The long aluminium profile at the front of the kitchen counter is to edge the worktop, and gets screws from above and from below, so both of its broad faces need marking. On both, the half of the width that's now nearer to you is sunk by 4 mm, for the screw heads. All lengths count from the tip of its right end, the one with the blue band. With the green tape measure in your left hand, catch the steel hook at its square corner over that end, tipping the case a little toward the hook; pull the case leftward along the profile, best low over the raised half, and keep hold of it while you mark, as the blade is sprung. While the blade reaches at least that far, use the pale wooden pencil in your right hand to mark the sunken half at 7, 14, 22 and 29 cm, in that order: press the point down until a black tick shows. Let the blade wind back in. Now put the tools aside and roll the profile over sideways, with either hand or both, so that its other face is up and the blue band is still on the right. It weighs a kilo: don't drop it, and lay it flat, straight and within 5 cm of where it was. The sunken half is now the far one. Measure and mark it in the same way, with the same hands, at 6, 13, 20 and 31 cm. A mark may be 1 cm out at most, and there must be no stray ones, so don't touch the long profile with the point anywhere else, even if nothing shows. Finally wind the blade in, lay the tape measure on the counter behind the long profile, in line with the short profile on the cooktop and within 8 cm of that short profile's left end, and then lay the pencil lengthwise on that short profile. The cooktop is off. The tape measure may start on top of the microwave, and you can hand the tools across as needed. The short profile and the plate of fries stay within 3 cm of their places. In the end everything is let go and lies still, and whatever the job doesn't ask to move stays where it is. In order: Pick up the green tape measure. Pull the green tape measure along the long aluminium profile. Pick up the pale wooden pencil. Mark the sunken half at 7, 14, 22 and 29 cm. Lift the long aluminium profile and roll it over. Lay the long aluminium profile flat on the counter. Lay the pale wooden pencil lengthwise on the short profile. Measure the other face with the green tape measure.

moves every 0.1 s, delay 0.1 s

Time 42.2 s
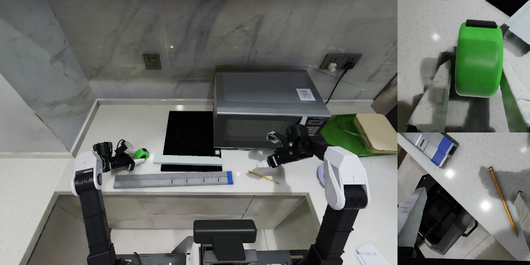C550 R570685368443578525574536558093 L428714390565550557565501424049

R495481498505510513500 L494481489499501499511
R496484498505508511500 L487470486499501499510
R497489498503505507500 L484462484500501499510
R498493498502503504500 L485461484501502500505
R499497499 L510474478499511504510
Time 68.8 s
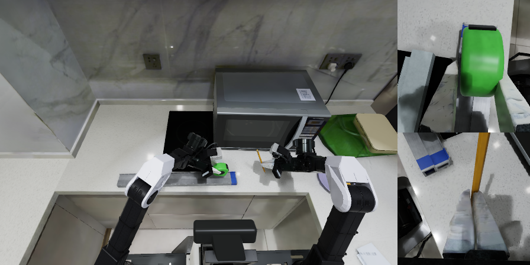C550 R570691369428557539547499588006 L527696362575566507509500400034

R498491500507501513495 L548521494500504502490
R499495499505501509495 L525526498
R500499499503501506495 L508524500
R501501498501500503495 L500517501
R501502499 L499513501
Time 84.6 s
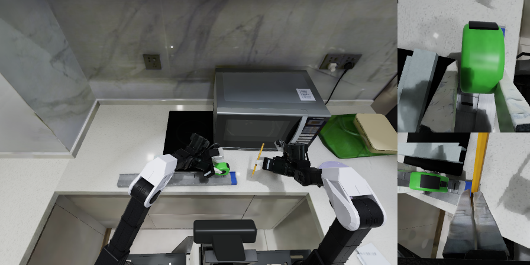C550 R563687368442560555577562514006 L522699366574566513516501401034

R464506501489514505495 L434495514501490496490
R464506501489515505495 L434494516501490495490
R464507503488515505495 L434494517501490495490
R463508502488514505495 L433495517501490496490
R464509503488515504495 L434494517502489496490
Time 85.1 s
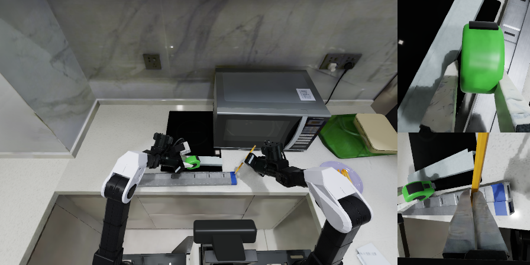C550 R549688370454566560569569477006 L488699374573563527535500406034

R464509502487515504495 L435495516502489496490
R464510502487515504495 L436495516502490495490
R464510503488515504495 L438498516501490495490
R464511503488515504495 L438500517501490496490
R465512504488515504495 L440500517501491496490
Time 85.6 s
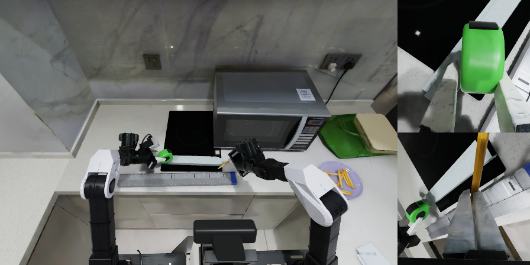C550 R534690371466574557549566443006 L456699381568559542552500415034

R466514505489515504495 L441500517502491496490
R468518506490514504495 L448503515502492496490
R469521507491513503495 L454507513502493496490
R471524509493513502495 L474516509502497497490
R472526511495513502495 L490523505501499498490
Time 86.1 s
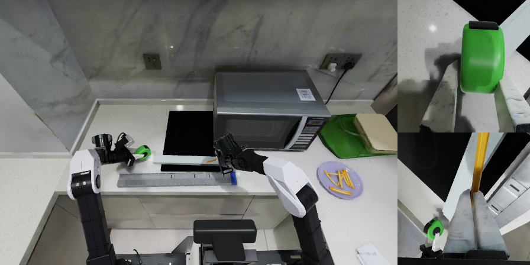C550 R521693375474580554523559423006 L429703388563557554565499424034

R473529512497512502495 L503523502
R475531513497511502495 L508521500
R478530511497509501495 L509513499
R480529510498508500495 L507507499
R485524506498506500495 L506502499500502498517
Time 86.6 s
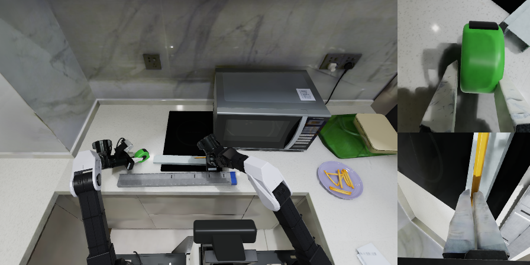C550 R510700382481581556502557418006 L427712389562556555566500425034

R489519502498503499495 L506501499500502498517
R495513499 L506500499500502499515
R497508499 L506500498
R497505498 L506499499
R498504498 L506499499
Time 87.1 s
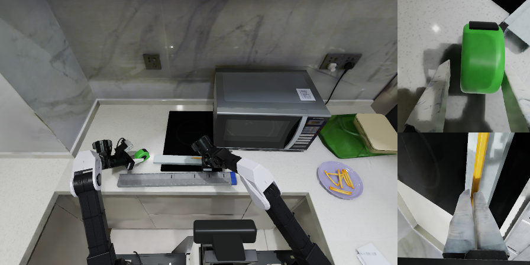C550 R507705383483581556498556417006 L427712389562555555566500425049

R498504498 L504499499
R498504498 L502500499
R498503498
R499503499
hold
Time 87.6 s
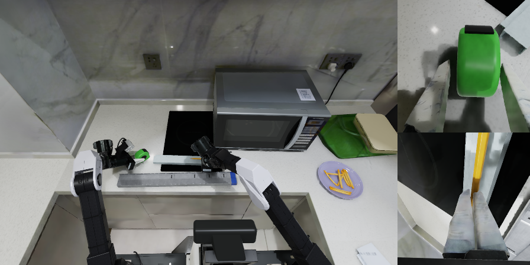C550 R507706383483582555499556417006 L428712389563555555565500424049

hold
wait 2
R499503502 L498496499
R499506504 L496492497
R499513507 L490482492
R499519510 L484472490
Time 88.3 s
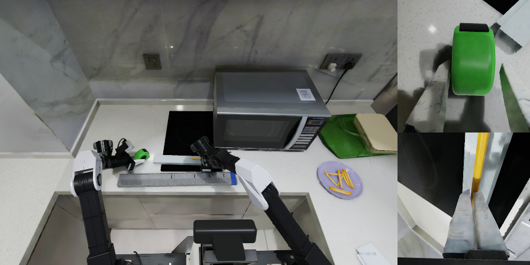C550 R506707384483582555499556417006 L428711387565555552564499423049

R500520508 L478463487
R501518506 L477461486
R502512504 L476456485501498500510
R502507503 L476451485501498500510
R502502503500500500514 L480459489501499500506
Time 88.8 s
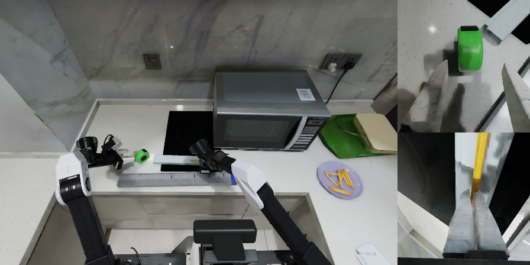C550 R505714385484582555499556417006 L420695380565555553564499423056

R503499504501500501511 L485469493
R503498504501500501508 L492485497
R503498503 L496495499
R503496501
R504495499
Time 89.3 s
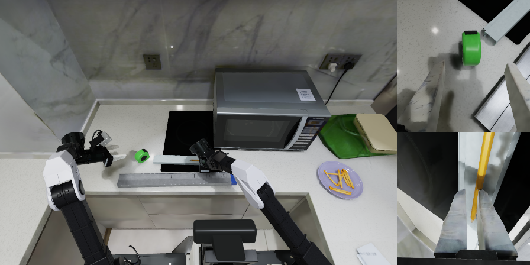C550 R505713386483581557498557418015 L415685378564555554565500424059

R504487496
R505480493
R505466489500500500511
R504456486501500501511
R502450485501500502511
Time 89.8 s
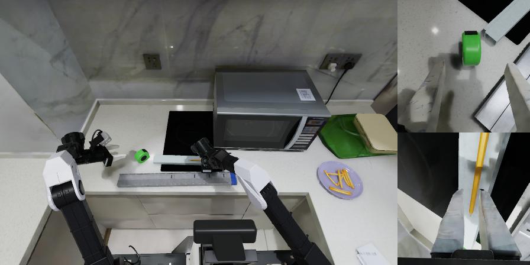C550 R508708383485582555499555417021 L415684378564555554564500424059

R502448484502500502506
R502458488
R501468492
R500482496
R500491499
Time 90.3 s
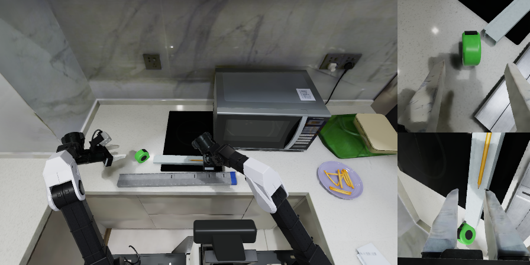C550 R509692377484582555499556417028 L415684378564555554564500424059

R500496500
R500496500
R500497500
R500497500
R500497500
R500498500
hold
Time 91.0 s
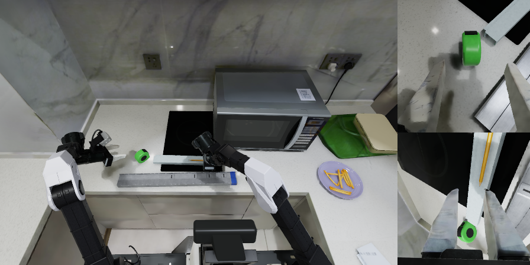C550 R509691377484581556498556417028 L415684378564555554564500424059

hold
hold
hold
hold
hold
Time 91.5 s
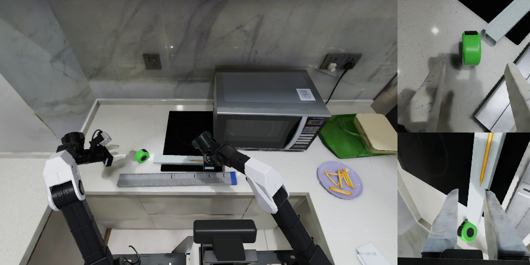C550 R509691377484581556498556417028 L415684378564555554564500424059

hold
hold
hold
hold
hold
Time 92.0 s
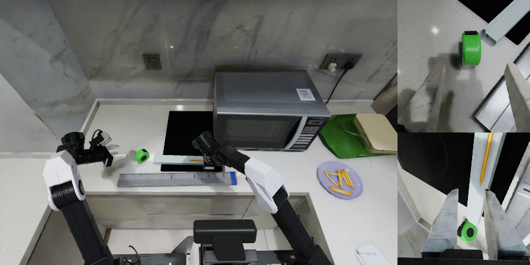C550 R509691377484581556498556417028 L415684378564555554564500424059

hold
hold
hold
hold
hold
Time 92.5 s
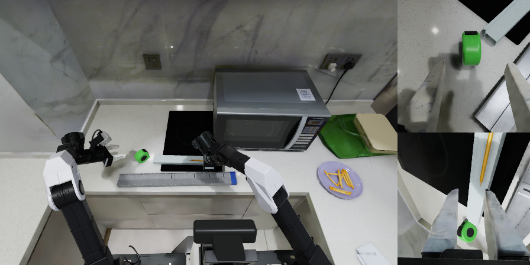C550 R509691377484581556498556417028 L415684378564555554564500424059

done
